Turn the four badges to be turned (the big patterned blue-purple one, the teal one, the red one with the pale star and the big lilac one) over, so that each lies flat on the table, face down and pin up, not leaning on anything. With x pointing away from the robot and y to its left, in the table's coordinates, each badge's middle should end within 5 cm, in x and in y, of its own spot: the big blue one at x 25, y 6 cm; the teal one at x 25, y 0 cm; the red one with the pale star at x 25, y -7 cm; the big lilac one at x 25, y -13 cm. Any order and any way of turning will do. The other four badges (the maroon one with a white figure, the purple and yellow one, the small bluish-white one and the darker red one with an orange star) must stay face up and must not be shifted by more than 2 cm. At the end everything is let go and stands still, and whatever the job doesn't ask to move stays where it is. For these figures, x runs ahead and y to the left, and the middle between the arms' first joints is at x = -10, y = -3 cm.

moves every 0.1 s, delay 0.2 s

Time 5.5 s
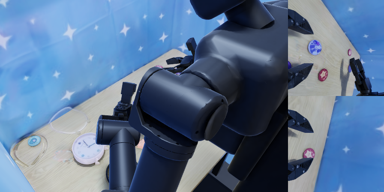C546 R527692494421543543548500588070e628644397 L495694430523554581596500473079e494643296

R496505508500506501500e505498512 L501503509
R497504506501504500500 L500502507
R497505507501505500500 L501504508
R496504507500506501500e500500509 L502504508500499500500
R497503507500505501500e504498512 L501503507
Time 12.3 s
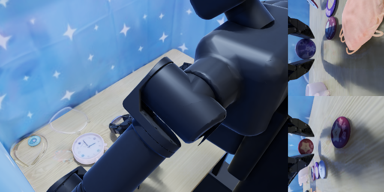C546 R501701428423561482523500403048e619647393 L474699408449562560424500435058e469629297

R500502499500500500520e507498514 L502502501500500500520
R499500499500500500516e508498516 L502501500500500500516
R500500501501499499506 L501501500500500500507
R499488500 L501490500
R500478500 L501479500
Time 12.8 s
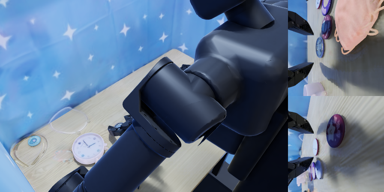C546 R501702428423562482523500403066e621646399 L474700408448561560424500435076e469629298

R505468502 L504471497
R512466503 L507470493
R508479503 L506482495
R503494501 L502494499
hold
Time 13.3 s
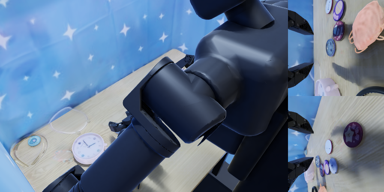C546 R503690429423562482523500403066e623646399 L476690406448562560424500435077e467627296

hold
hold
hold
hold
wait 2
L500500500512486486494
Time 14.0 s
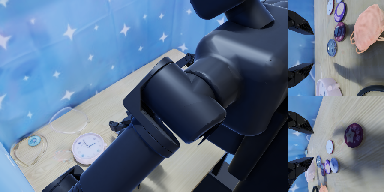C546 R504689429423562482523500403066e625645401 L476689405449562560424500435077e470628295

L500500500524472472494
R499500500518486505512 L502505497527467466495
R499500500536471509512 L503506496527466466500
R505505498542466508509 L502505496527465466500
R504505498542466508500 L503505496527466466500
R503504498536470506500 L490495495518477478500
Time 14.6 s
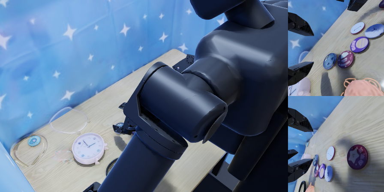C546 R503688429422560483549542424077e631641411 L475688406449561560488565425072e481634290

R503504499529475505500 L478485492509487489500
R501502500527477506500 L469476494507490494500
R501502501517486503500 L482485497504494497500
R508492511509497502500 L486489498504494497500
R514483520508502503500 L484490496506492495500
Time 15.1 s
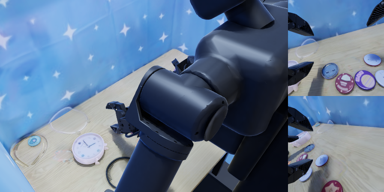C546 R503689429423561482564574478077e636633427 L468683404448561559523577440072e488637288

R518480525509503502500 L480486496507491494500
R513487516506502501500 L487492497504494496500
R512489517509502502500 L484493497506492495500
R515487521513503503500e518488492 L479495495509488492500
R518490523514504502500e519488489 L473496495511486491500
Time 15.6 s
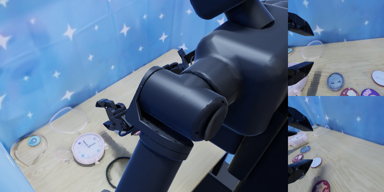C546 R509681437420560492560579488077e643626430 L460678402446561558537579451072e488637288

R518495523514505501500 L473501494511486491500
R518501523515505500500 L472503493510486491500
R518505522515505500500 L473505493510485491500
R518508521514505498500 L472504493511485492500e524509501
R518509521514505497500 L472507492511486491500
